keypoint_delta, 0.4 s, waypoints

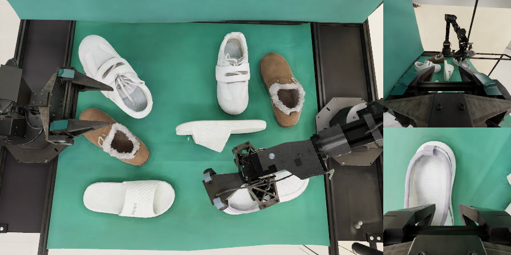R 158 674 5, 11 99 -12, -37 15 91, 37. L -175 493 150, 100 6 -2, -1 -4 -100, 69. Camera 767, 0 98 21, 100 0 0

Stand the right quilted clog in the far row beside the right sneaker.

R506529497505499497501501505 L500500500
